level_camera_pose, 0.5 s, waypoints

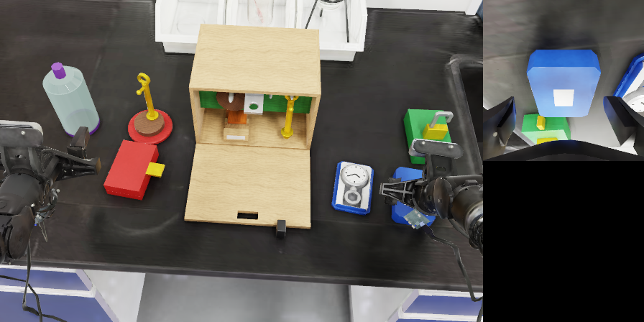R 331 764 441, 10 85 51, -98 -1 20, 88. L -291 599 464, 7 29 95, -100 -1 8, 63. Camera 816, 0 82 57, 100 0 0
R583691360510585551402499520088 L427650366507529595400499508063

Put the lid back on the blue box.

R584699366510585552402499520088
